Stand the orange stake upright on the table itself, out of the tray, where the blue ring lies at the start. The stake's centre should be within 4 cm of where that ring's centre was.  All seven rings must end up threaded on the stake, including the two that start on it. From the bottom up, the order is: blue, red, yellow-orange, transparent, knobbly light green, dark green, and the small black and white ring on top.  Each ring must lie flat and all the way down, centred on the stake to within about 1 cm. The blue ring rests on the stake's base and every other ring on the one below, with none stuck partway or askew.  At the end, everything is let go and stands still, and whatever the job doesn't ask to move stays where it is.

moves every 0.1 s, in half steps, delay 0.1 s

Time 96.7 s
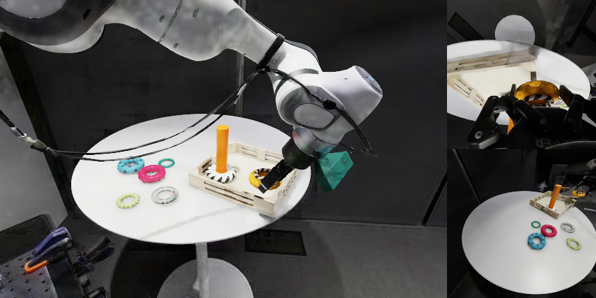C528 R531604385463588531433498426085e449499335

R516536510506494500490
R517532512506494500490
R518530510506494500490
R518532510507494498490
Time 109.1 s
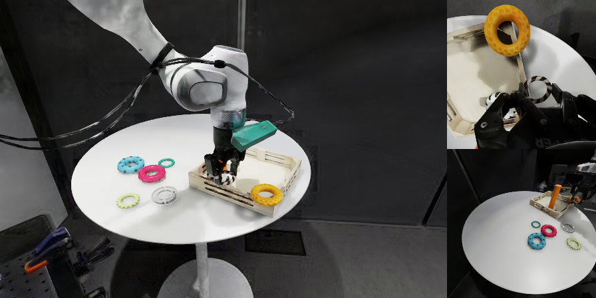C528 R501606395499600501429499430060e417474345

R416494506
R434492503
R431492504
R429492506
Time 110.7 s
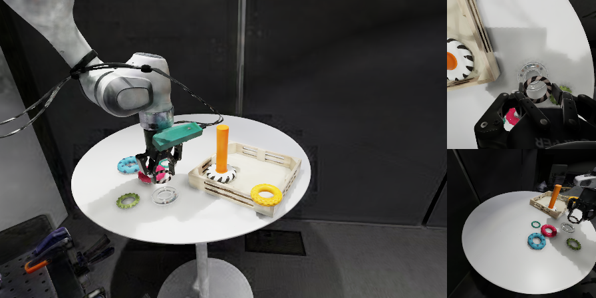C528 R455611403499600500429499430059e401464341

R423494514
R441492512
R439494511
R437494513
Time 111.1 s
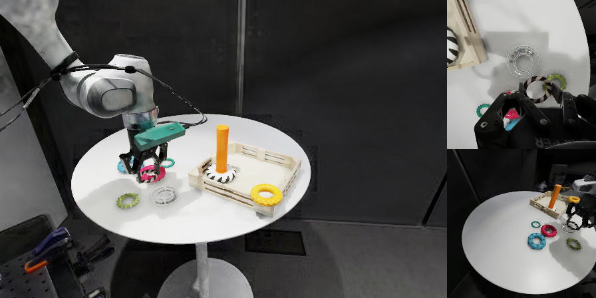C528 R442612405499600499429499430059e397463340

R427496516
R442494514
R440494516
R437494517
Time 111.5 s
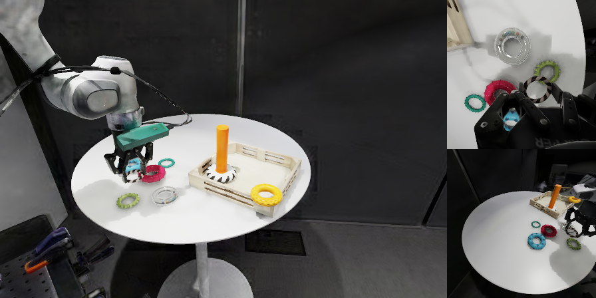C528 R432614407499600499429499430059e394463340

R427496518
R442494514
R440498516
R437500517
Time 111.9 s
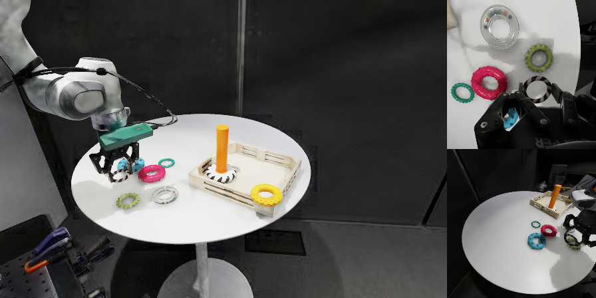C528 R419615409499600499429499430059e390462341

R430504519
R441520518
R459534516
R478542514
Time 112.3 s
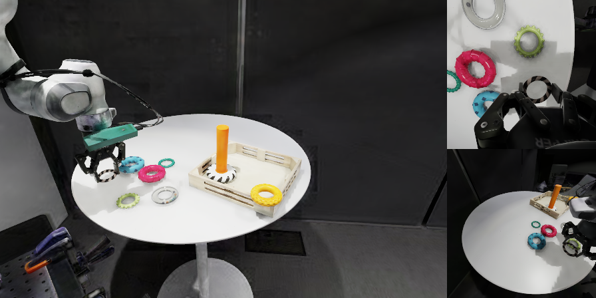C528 R408616411499600500429499429059e387463342

R496548511
R504546512
R508540515
R509532518
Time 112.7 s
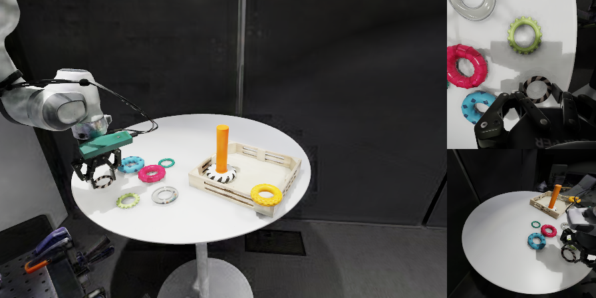C528 R405622410500600499430499429059e387465346

R510522520
R512520521
R512520521
R512522521
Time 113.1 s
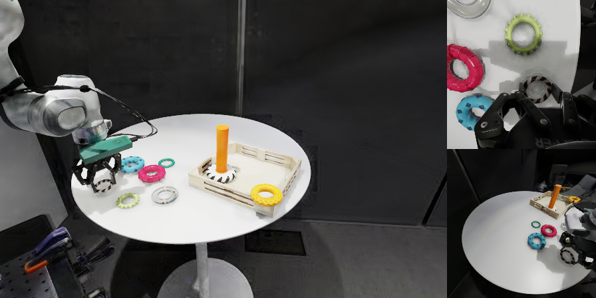C528 R405625410500600499429500429059e387467348

R512524521
R512518521
R512514521
R512508521
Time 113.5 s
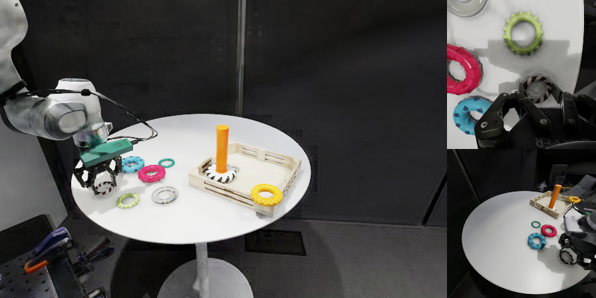C528 R405628410500600499429500430059e387468350

R512506521
R513504519
R513506519
R511506518
R511506518
R511506518
R513504519
R513504519
R511504516
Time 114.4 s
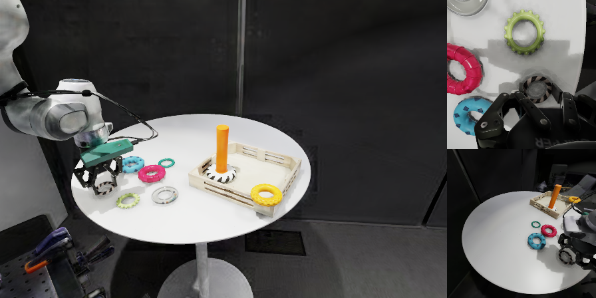C528 R405628411500600499429500430059e387469351

R509506511
R507504511
R508504509
R506502508
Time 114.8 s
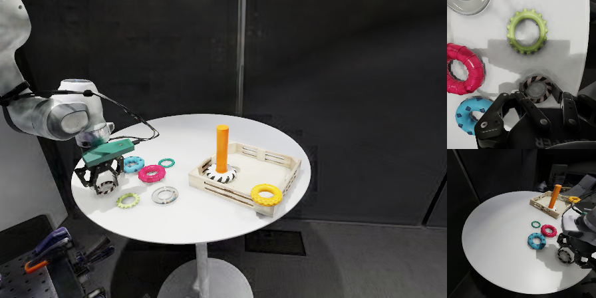C528 R406628412501600500429500430059e388469351

R506502506
R506502506
R506502506
R504502506
R504502506
R504502506
R504502506
R504502506
R505502504
R505502504
hold
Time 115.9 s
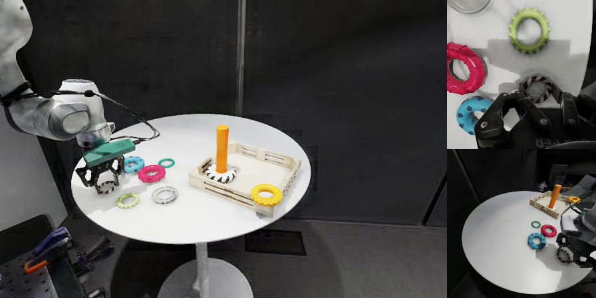C528 R406629412501600500429500430059e388469352

hold
hold
hold
hold
R501498498499498502529
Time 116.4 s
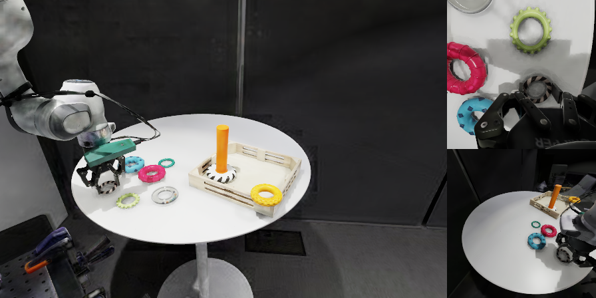C528 R406629413501600500429500430059e388470352

R501498498499498502529
R499498497499500502529
R498498499500500500521
R496468501500500500512
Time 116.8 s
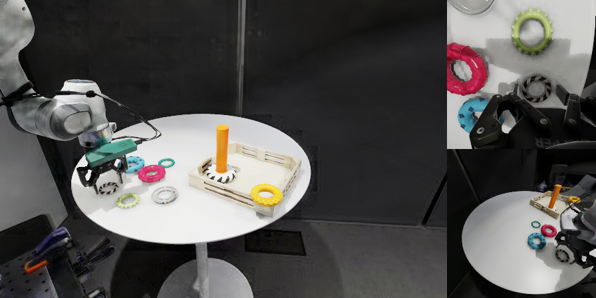C528 R407629413500600500429500429076e388470352

R495440503
R490414522501510496470
R487394540503518492470
R480390565504530489472
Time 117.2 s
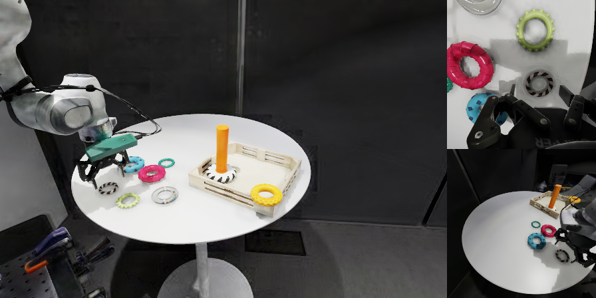C528 R407625415501600501429501430085e388468350

R476396578507536485483
R477416581507538485493
R480434578505538485500
R489458553502530488500
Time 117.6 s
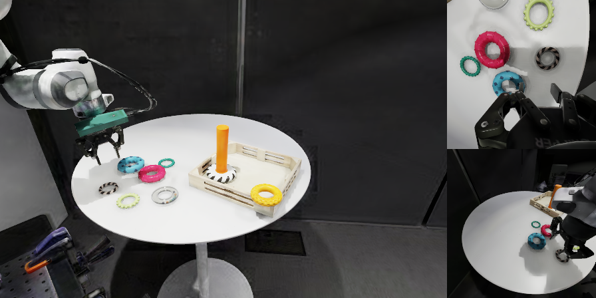C528 R404609429507599507418510443058e383464344

R495490547499524489500
R501518540499520489500
R506536538497518489500
R505540535497514489500
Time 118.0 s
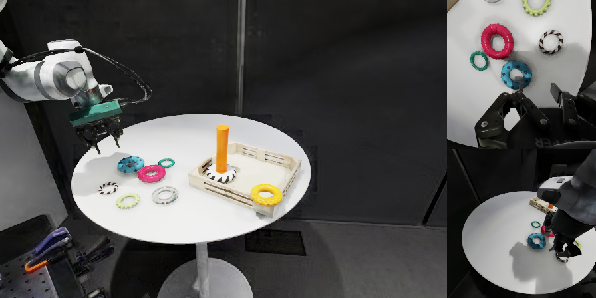C528 R403606437511599508412514454058e380465346

R506540527499510491500
R506534519498506493500
R507528511500504494500
R506524508502504494500
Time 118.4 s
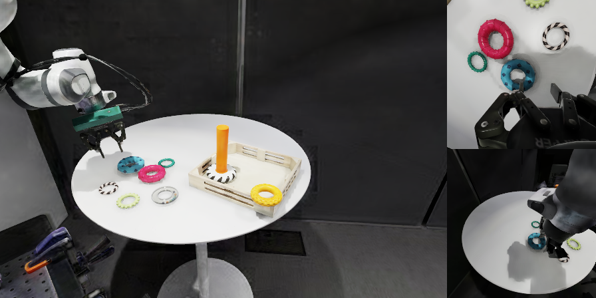C528 R403612440514599506411515457058e379469352

R506520506
R504520506
R504520506
R504516506
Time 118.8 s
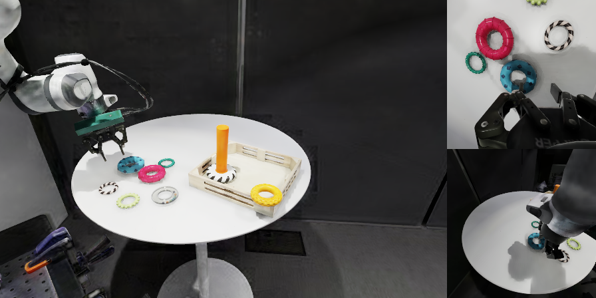C528 R404615441515599507411516457058e378471354

R504510506
R503506505
R503502505
R501500504
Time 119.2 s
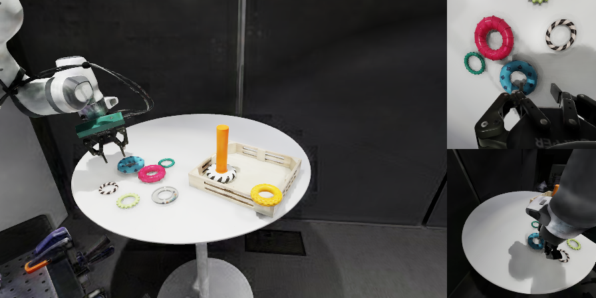C528 R404617441515599506411516457058e378472355

R501500504
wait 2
R505506504
R509512505
R515528507
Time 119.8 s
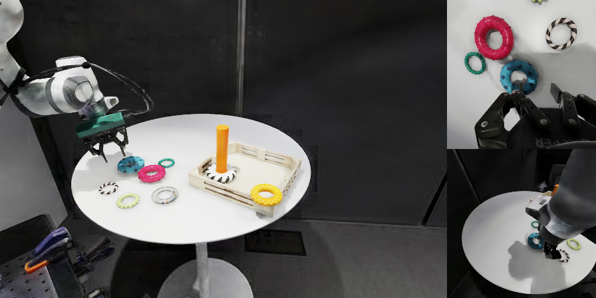C528 R404617441515599507411517458058e378472355

R518542508
R515548507
R510548508
R504538508
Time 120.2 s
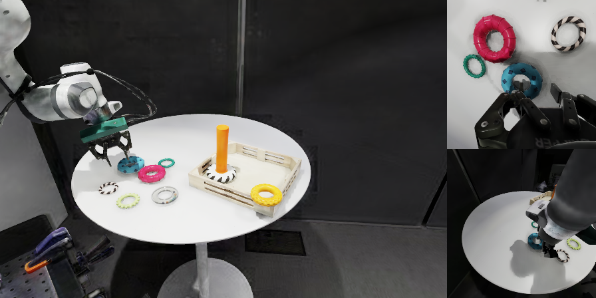C528 R407622442516598507410517459058e379475359

R499528508
R497518508
R498510506
R497504503499498502460
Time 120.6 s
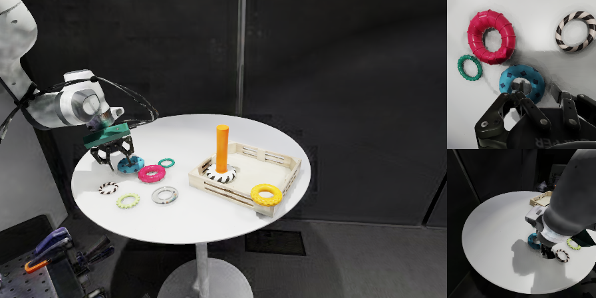C528 R408626442517598507411518459058e379479362

R497502503499498502460
R497500501499498502460
R497500501499498502460
R498502499500498500466
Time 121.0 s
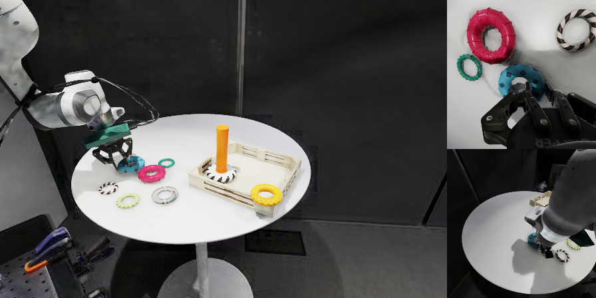C528 R408627443516598507410518459032e379479362

R496502499500498500471
R496500501500498500471
R496500501500498500471
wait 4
R498474499
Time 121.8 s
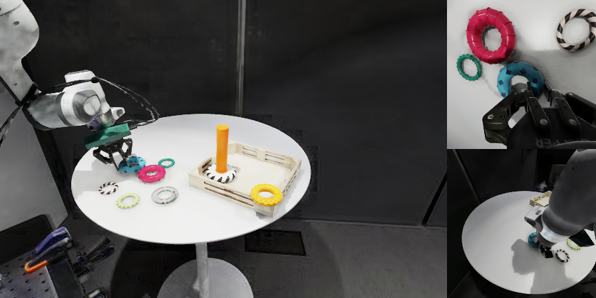C528 R408627443516598507410518459029e379479362

R498448499
R518426491
R535412478
R561418457
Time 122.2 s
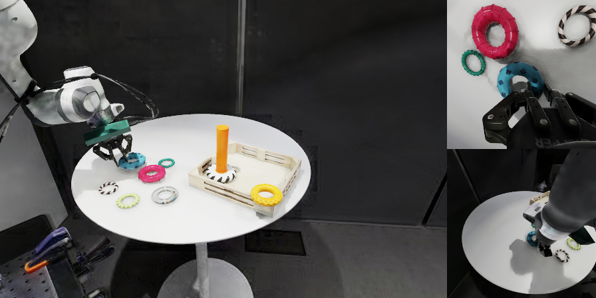C528 R408623445516598509411519459029e380477360

R579432442493502502490
R586446432493502502490
R561464443493500502490
R557468443493500502490
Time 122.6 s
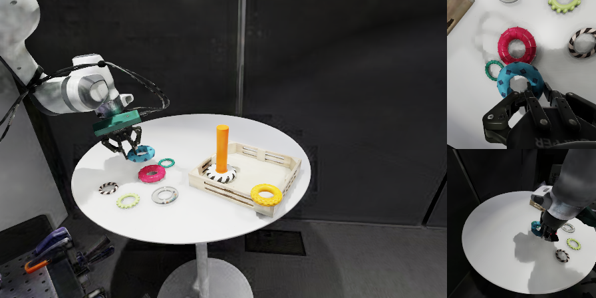C528 R420614442516598509410519460029e384472355

R557468443493500502490
R568464441
R553468448
R558464448
